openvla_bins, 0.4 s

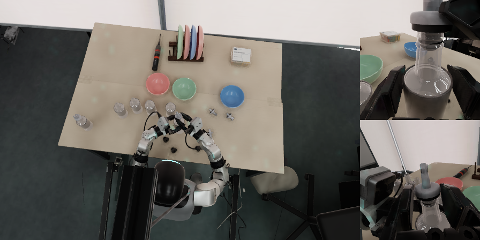R -1 -14 1209, -72 -68 15, 66 -61 44, 33. L 2 2 1265, 89 -42 17, 45 80 -39, 53. Camera 1367, 0 -29 -96

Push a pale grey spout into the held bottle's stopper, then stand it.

128 129 132 128 128 128 65 128 128 128 128 128 128 132
